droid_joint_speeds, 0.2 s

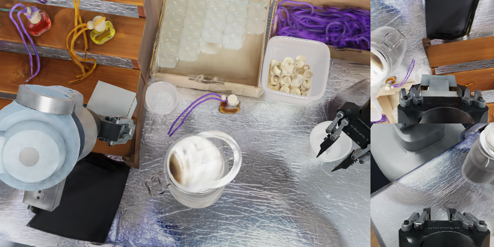R joints 26 37 -75 94 16 21 -76, 347 -183 139, -38 25 -89, 55 84 0, 31. L joints -38 -23 84 -141 43 -13 69, 335 181 199, 39 -4 -92, 12 99 0, 68. Camera 128 14 1008, 26 5 -96, 20 -98 0

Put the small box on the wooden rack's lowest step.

[0.00, 0.00, 0.00, 0.00, 0.00, 0.00, 0.00, 0.70, 0.17, 0.21, 0.16, -0.01, 0.33, 0.17, -0.09, 0.37]
